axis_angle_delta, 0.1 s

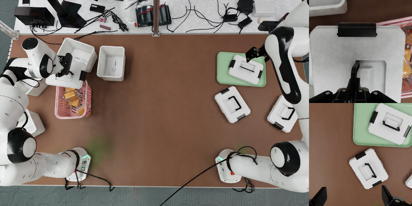R 528 -516 477, -7 -1 -100, 0 -100 1, 89. L 552 564 243, 0 3 -100, -99 13 0, 8. Camera 142 -3 1302, 19 0 -98, 1 -100 0

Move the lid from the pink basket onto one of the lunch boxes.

left position: 5.7 0.5 -0.3; rotation: -0.33 0.06 -0.94 4.3; gripper: 0.0
